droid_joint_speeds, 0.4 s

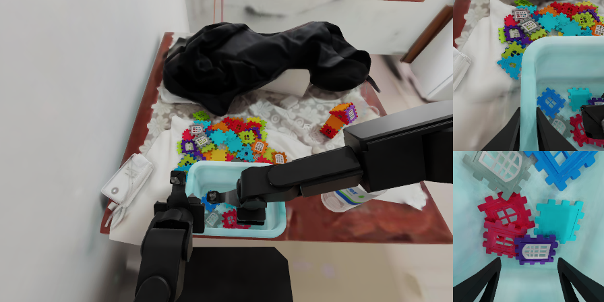R joints -54 21 113 -102 -51 -8 68, 355 -41 41, -2 -1 -100, 100 -3 -2, 64. L joints -28 -3 -24 122 -11 19 -51, 362 114 120, 70 -3 -71, -4 -100 0, 16. Torso joints 0. Base. Camera 216 25 609, 50 -1 -87, 0 -100 1

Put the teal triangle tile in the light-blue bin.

[-0.34, 0.08, -0.20, -0.52, -0.28, -0.07, 0.40, 0.35, 0.00, 0.00, 0.00, 0.00, 0.00, 0.00, 0.00, 0.89, 0.000, 0.000, 0.000, 0.000]
